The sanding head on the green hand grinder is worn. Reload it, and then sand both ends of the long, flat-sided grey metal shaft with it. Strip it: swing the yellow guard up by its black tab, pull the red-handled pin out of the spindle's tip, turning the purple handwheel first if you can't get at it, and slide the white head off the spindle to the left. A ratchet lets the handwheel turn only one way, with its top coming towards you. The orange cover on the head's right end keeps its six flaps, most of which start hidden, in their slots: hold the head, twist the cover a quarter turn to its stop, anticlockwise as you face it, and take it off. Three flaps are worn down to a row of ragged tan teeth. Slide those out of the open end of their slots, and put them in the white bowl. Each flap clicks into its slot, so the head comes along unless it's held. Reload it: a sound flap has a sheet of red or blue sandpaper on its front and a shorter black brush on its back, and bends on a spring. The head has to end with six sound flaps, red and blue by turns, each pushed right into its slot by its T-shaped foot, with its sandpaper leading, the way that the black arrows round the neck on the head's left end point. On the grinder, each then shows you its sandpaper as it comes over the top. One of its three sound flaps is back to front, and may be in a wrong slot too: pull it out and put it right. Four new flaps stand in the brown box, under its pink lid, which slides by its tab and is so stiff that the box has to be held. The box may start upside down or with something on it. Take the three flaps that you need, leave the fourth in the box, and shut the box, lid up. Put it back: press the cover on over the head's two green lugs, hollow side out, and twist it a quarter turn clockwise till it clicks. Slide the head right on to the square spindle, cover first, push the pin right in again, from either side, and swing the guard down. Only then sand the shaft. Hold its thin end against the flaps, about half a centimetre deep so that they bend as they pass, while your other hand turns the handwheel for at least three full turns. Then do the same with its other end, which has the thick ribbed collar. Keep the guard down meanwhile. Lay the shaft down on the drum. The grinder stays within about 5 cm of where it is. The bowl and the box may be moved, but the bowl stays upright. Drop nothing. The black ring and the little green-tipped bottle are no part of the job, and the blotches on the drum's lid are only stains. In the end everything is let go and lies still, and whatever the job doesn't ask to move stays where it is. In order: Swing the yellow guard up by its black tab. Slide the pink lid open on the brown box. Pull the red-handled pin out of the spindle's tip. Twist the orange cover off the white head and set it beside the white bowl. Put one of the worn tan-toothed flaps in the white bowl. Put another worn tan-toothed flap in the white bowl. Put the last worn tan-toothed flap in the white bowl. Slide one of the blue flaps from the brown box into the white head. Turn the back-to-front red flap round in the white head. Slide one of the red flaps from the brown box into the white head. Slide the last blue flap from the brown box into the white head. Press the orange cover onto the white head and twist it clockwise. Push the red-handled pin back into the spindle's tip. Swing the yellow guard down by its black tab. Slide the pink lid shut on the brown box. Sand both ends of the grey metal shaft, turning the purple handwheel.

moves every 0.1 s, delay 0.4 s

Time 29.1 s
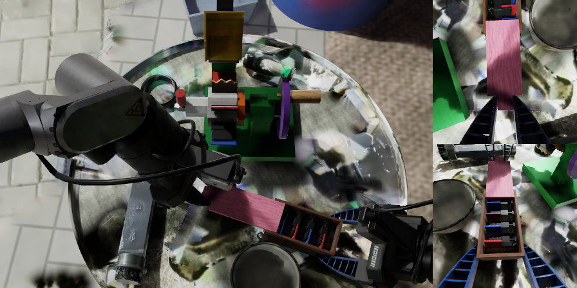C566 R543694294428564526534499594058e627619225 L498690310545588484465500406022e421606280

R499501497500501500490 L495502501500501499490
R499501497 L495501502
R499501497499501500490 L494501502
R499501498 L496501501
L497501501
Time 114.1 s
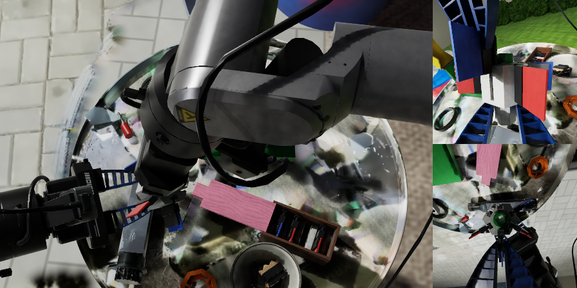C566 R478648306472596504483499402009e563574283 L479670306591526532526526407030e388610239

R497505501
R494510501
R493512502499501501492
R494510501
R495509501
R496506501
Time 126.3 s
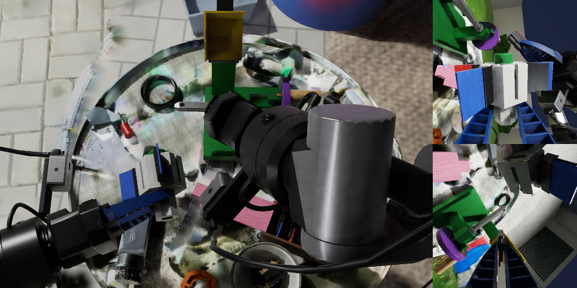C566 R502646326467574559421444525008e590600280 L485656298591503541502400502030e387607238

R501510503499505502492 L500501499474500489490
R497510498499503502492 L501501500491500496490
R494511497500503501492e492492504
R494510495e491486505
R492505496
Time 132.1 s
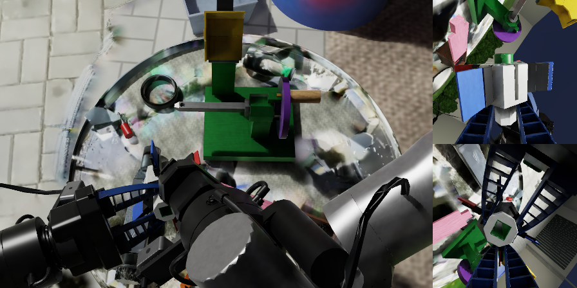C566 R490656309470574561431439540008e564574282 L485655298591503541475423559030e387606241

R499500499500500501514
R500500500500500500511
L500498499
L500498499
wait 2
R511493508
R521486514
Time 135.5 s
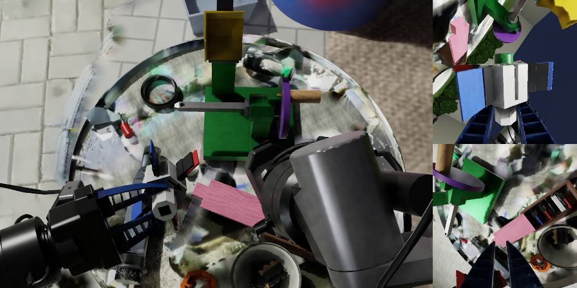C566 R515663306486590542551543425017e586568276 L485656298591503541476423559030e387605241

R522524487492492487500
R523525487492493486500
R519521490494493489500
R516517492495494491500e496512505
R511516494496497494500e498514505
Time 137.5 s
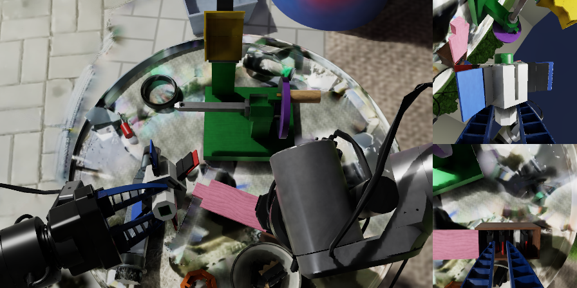C566 R531684298509597525593500464017e581580281 L485656298591503541476423559030e387605240

R501504499499501500500 L500500500542501519490
R502505498 L500501500542501518490
R501507499 L500501500542502518490
R500509499 L499502501542501519490
R500510498 L499502501543501519490
R500510498 L500500500542501518490
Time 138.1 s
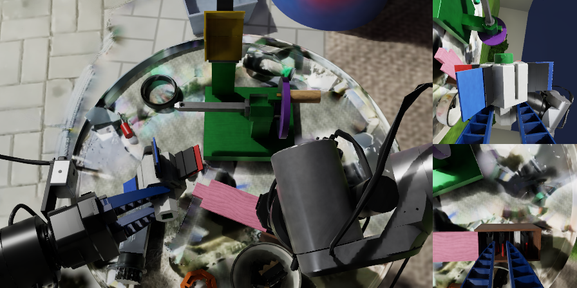C566 R531685298509597524593501463017e581581282 L485655298591503541499401511030e387606239

R500513498 L500500500543501518490
R500515499 L500501500542501518490
R501510498 L500501500523500510490
R501504498e501508501 L499500500523500510490
R500502499e502507500 L500501500538501517490
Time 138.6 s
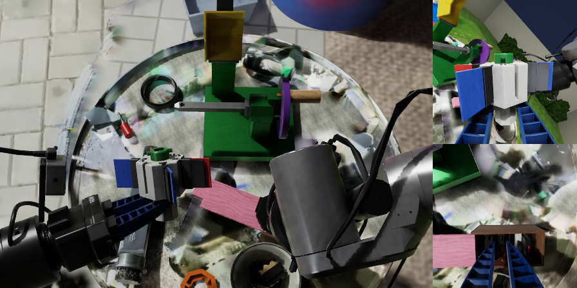C566 R531689298509597524593501463017e580583282 L485656298591504541531430436030e386608236

R499501499500501500483 L500501500543502519490
R500500500500501500483 L500500500542501518490
R500500500500500500492 L497506504523500510490e501513490
R500500499500500500492 L496511506504500503490e502512497
R500501499500500500492 L495510507
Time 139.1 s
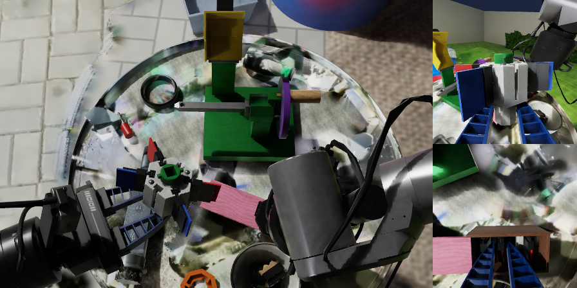C566 R531692298509597524593500463013e580586283 L485656298591504541541495409030e386611232

R499501499 L496509507
R500500499 L496512507499499501490
L497511506
L497510506
L496512507500500501490
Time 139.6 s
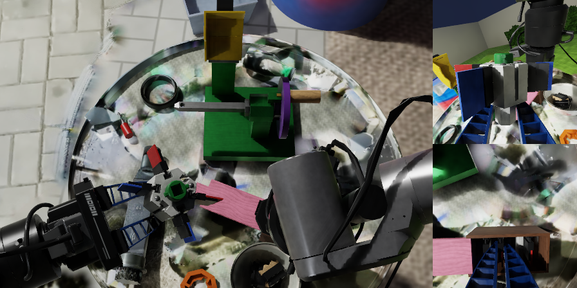C566 R531692298510597524593500462009e580587283 L484659300591504540538526411030e387616230

L497510506
R500496499 L497509506499500501490
R500492500 L496511507
R499492501 L496510507
R499492501 L497510506500500501490
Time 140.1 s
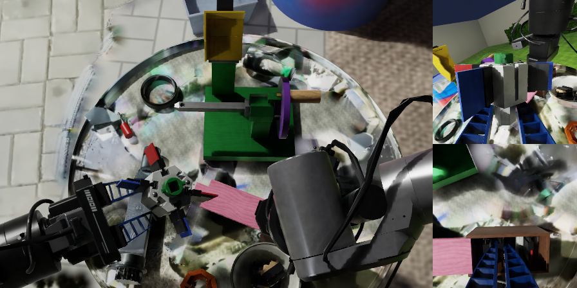C566 R531692298510597524593500462009e580586283 L482664303591506541538526411030e388619232

R500491500 L497512507500500502490
R500492501 L497510506
R500491501 L498505503
R500488501 L500502501
R499487502
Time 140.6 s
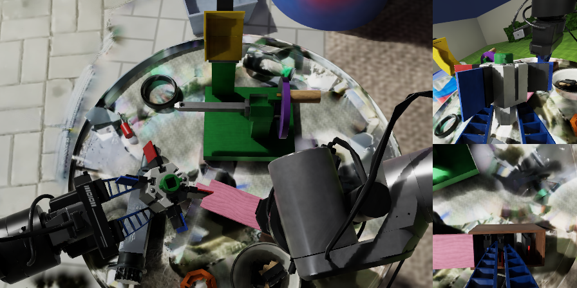C566 R531689297510597524593500462009e581584282 L481669306591508540537526411030e389621234

R499487501
R499492501
R499492501
R500491501e498488498
R500491501e498488498
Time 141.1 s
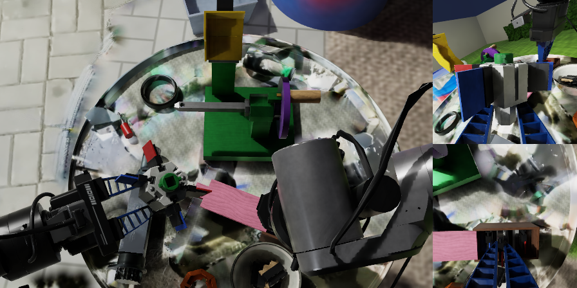C566 R531684297510597524593500462009e582581281 L480671306591509540537526411030e390622235

R501492501
R501493500
R500493501
R500494501
R500494501
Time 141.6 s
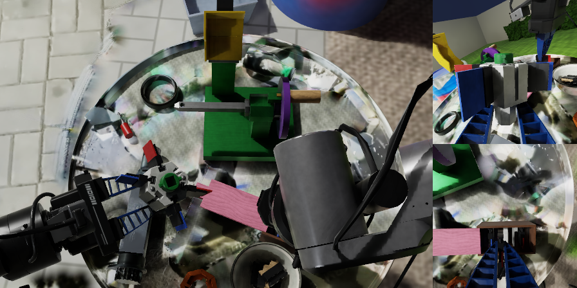C566 R531680297510597524593500462009e582577280 L480671307591509541537526411030e390622235

R500494501
R499494501
R499495500
R500495500
R500496501
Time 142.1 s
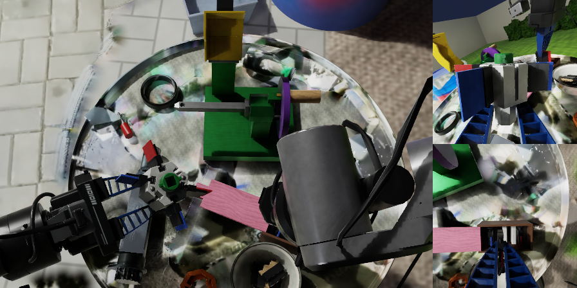C566 R531677297510597524593500462009e582575280 L480671307591509541537526411030e390622235

R500495501
R500495501
R500494501
R500495500
R499495501
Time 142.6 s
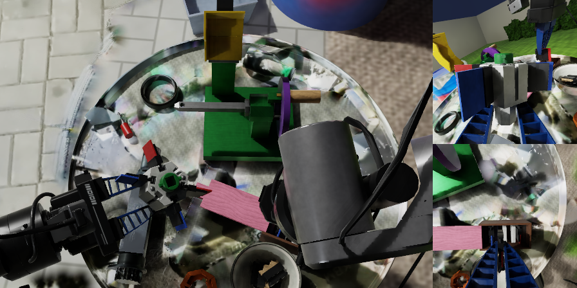C566 R531675297510597524593500462009e583574279 L480671307591509541537526411030e390622235

R499495501
R500497501
R500498501
hold
hold
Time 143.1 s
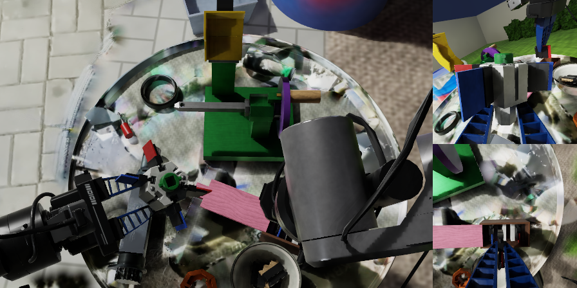C566 R531672297510597524593500462009e583573279 L480671307591509541537526411030e390622235

hold
R488493500501501503492
R477486499501503506492
R463478498501504509492
R456473499502505511492
R452471500503505511492
R452472499503505511492
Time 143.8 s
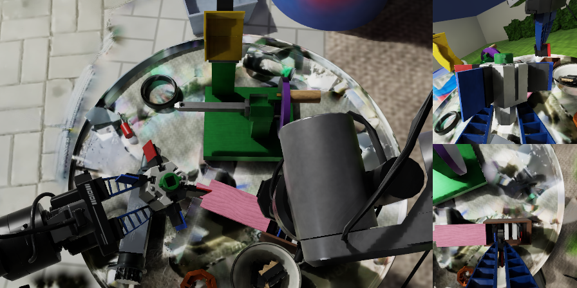C566 R528670297508597524592503461009e582571278 L480671307591509541537526411030e390622235

R452472499502504512492e485501504
R453472498502504512492e485504505
R459477498501505510492
R467483498501503507492
R475486499501502506492
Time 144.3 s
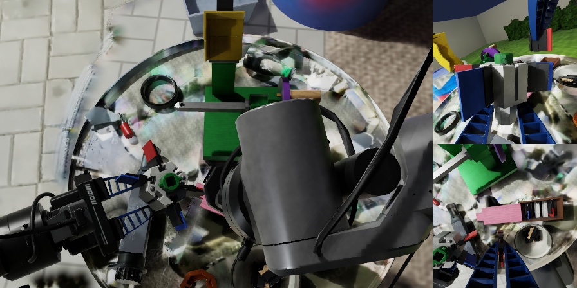C566 R506656296492596527585521452009e576567279 L480671307591509541537526411030e390622235

R479489499501502505492
R487494500501501503492e494505503
R489501501e493509504
R490506500500501501492
R490507500
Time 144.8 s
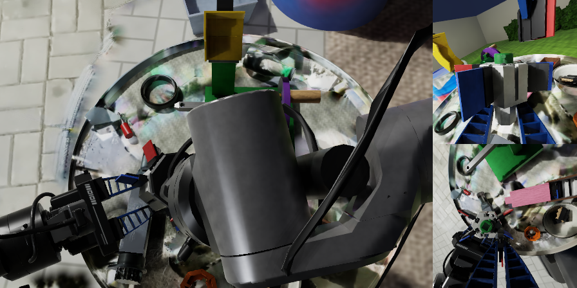C566 R490647295480593530578534447009e570567280 L480671307591509541537526411030e390622235

R493506500500500501492
R494505501
R495506500499501501492
R494506500
R494505501
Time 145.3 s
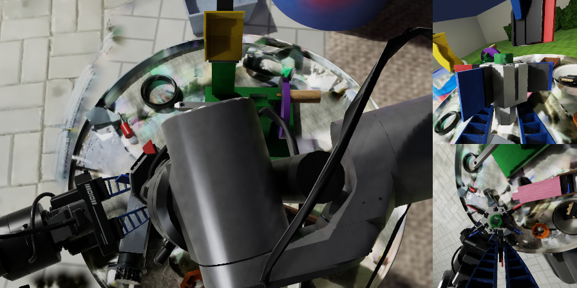C566 R484647295478592532576537447009e566569281 L480671307591509541537526411030e390622235

R495504501
R497503500
R499502500
hold
hold
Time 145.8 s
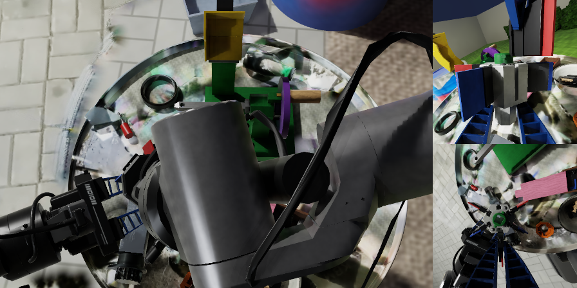C566 R482649296477592531575537446009e564570281 L480671307591509541537526411030e390622235

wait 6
R499501500501501501492
R499501501
R499503499
R498504500
R498504500
R499504500
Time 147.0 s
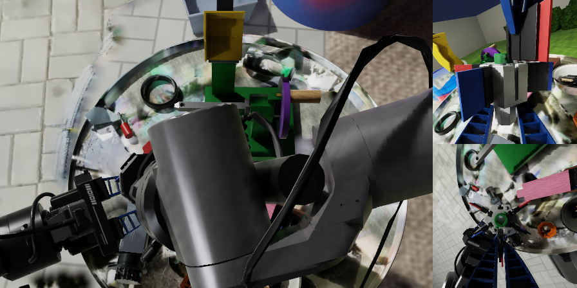C566 R481649296476592532574538445009e563571281 L480671307591509541537526411030e390622235

R499504500
R498504500
R499503500
Re500505502
hold
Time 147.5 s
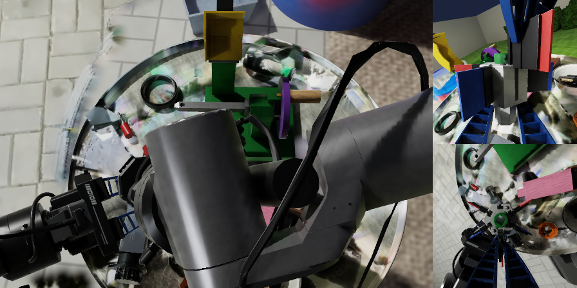C566 R480651296476592532574538445009e563572282 L480671307591509541537526411030e390622235

hold
hold
hold
hold
hold
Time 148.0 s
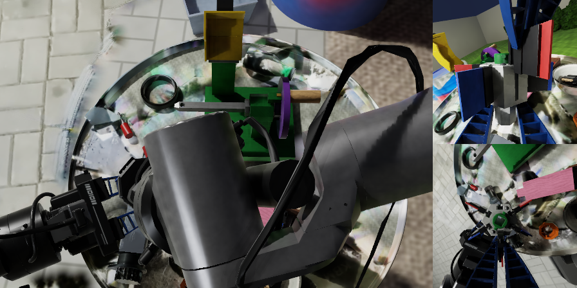C566 R480652296476592532574538445009e562573282 L480671307591509541537526411030e390622235

R497505500
R495511501
R495513502
R496512501
R496510501499500501492
R498506501
R498505501
R498506501
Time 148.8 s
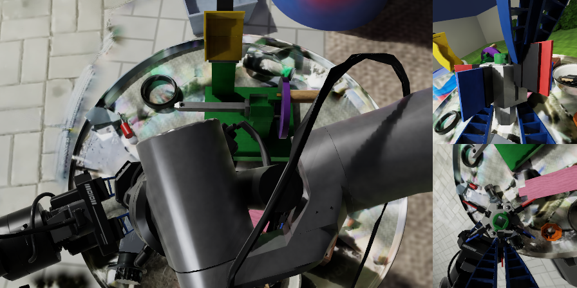C566 R478655297476592532575539446009e561575283 L480671307591509541537526411030e390622235

R498506501
R498506501
R497507501
R498505500
R499502500
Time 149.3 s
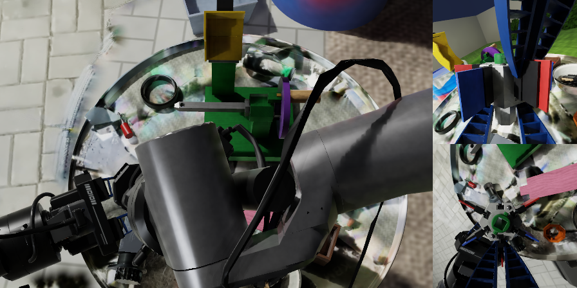C566 R477658297475592532575539446009e560577283 L480671307591509541537526411030e390622235

hold
hold
hold
hold
hold
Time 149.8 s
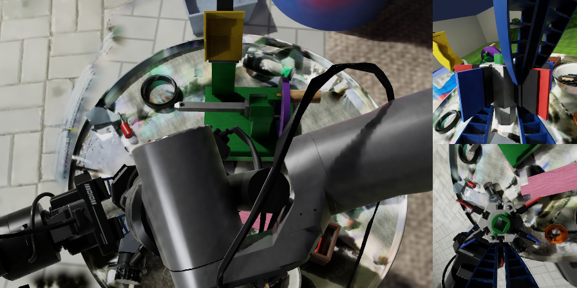C566 R476660297475592532574539446009e559578283 L480672307591509541537526411030e390622235

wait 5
R500501500499500500514
R500501500499500500514
R500501500499500500510
L496505503
L496504502
L497503501
L498502501
R506487498501501500500 L498502501
R512473496501501499500 L498503501
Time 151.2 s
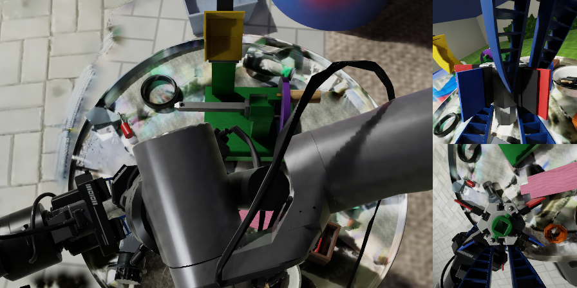C566 R476660297475592531575538446021e559578283 L481670306591508540537526411030e390622235

R524479499502498495500 L498502501
R532493503502496492500 L498502501
R533501502501497491500 L498502501
R534503503501497491496 L498502501
R536504503501496490500 L498502501
R538505504501497490500 L499502501
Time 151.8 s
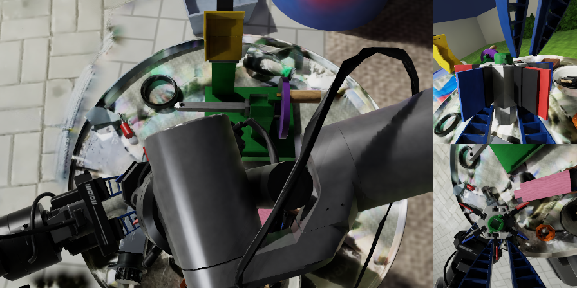C566 R483654296479593531577535447021e563574282 L481670306591508540537526411030e390622235

R537507504501497490500 L499502501
R537510504501496490500
R536511503501496490500
R535515503500497491500e508494496
R533519503500497491500e506495497
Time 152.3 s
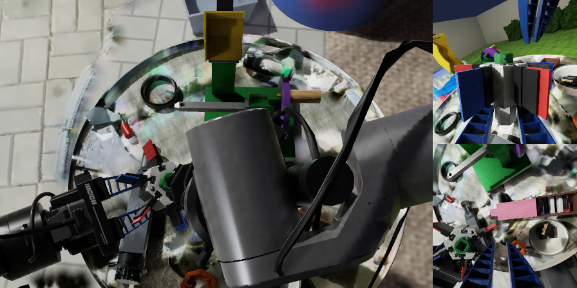C566 R501656297493595532586522453018e570571281 L480671307591509540537526411030e390622235

R532519504501497491500
R524525502501498493500
R518529500500499495500
R513529498499498497500
R510522498499499498500e495503502
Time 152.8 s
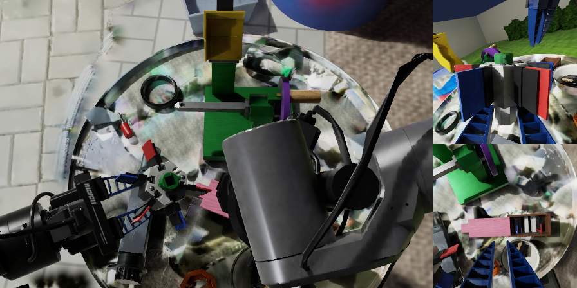C566 R518664299507594533591508460018e574571280 L480671307591509541537526411030e390622235

R507518498e493501502
R504514501
R502512501501500499500
R502510499
R502508499
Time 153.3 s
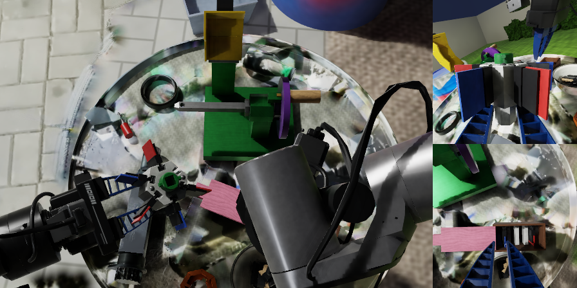C566 R525676299511594533592502462018e574575282 L480671307591509541537526411030e390622235

R502508500
R502507500
R502507500500500499500
R501507500
R501505501
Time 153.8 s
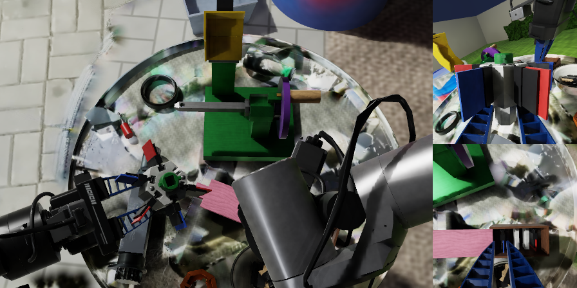C566 R525681300512593534593501462018e572577283 L480671307591509541537526411030e390622235

R501502501
hold
hold
hold
R501501500
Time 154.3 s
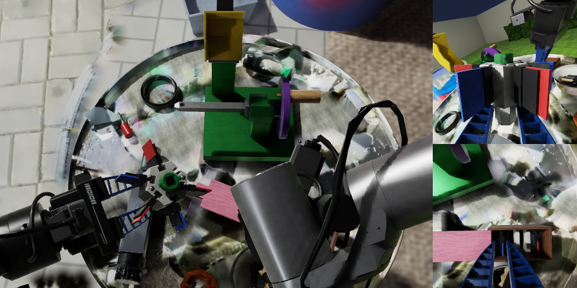C566 R526684300513593534593501462018e571579283 L480671307591509541537526411030e390622235

R501503500
R501504499
R501504499
R501505499
R501508499
R501509500
R501509500
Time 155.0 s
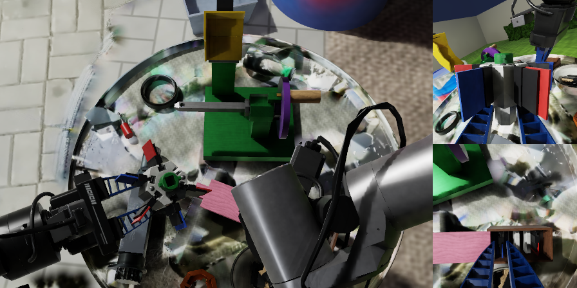C566 R526685300513593534593501463018e571580283 L480671307591509541537526411030e390622235

R500511500
R500514499e501517502
R500509499e502513502
R500503498
R500501498499500500482
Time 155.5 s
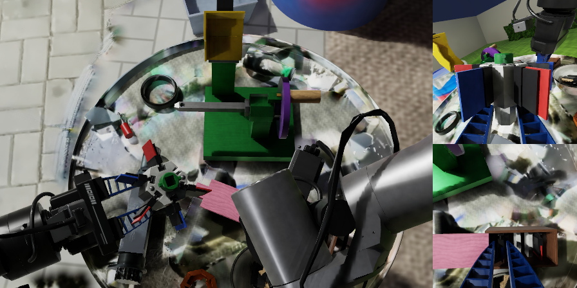C566 R526689300513593534593501463018e570583284 L480671307591509541537526411030e390622235

R500501498499500500482
R501501499499500499492
R501501499499500500492
R501501498500500500492
R501491498
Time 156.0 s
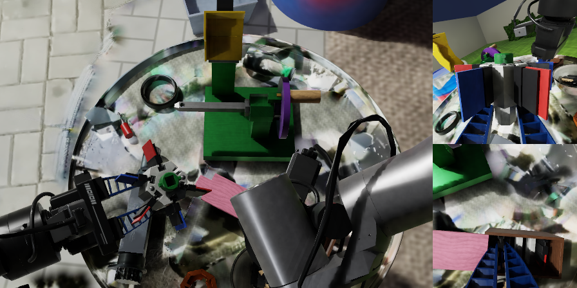C566 R526692300513593534593501463009e571586284 L480671307591509541537526411030e390622235

R501482498
R499474502
R499473502
R499473502
R500473502
